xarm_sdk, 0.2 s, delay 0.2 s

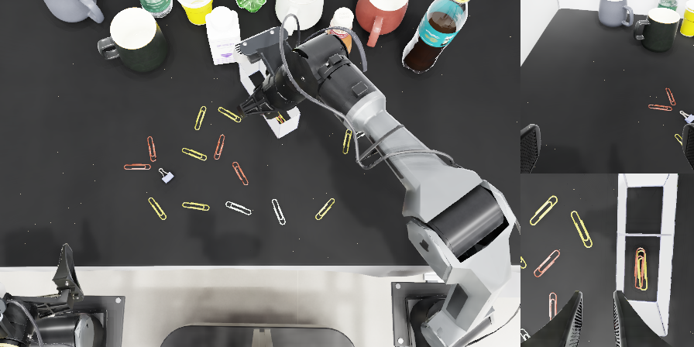R 365 -26 117, 14 28 -95, 49 -85 -18, 19. L 108 314 202, 86 6 -51, 9 -100 3, 99. Camera 54 -5 893, 24 -1 -97, -3 -100 0
right.set_servo_cartesian([364.7, -25.9, 116.9, -169.2, -14.8, 27.0])
right.set_gripper_position(166)
left.set_servo_cartesian([108.4, 314.4, 202.1, 176.4, -59.3, 8.5])
left.set_gripper_position(850)

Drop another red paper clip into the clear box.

right.set_servo_cartesian([308.1, 2.3, 97.3, -170.1, -12.3, 26.1])
right.set_gripper_position(168)
left.set_servo_cartesian([108.4, 314.4, 202.2, 176.4, -59.3, 8.5])
